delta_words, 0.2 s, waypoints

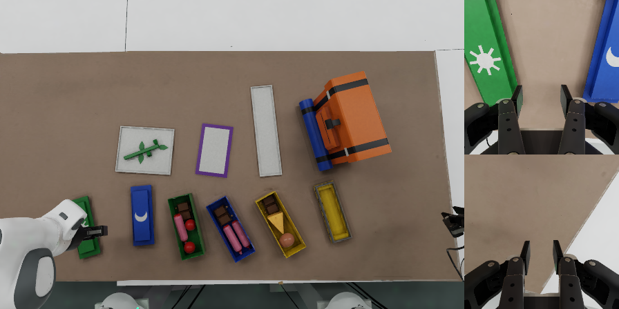R 592 707 -74, 12 99 8, 87 -14 47, 32. L -417 781 -141, 4 99 -13, 99 -2 15, 47. Camera 870, -1 99 12, 100 1 0

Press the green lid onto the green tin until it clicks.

R right 0 tipaway 0 open 1 L left 33 down 14 away 8 tipnear 3 ccw 3 tipright 1 open 1
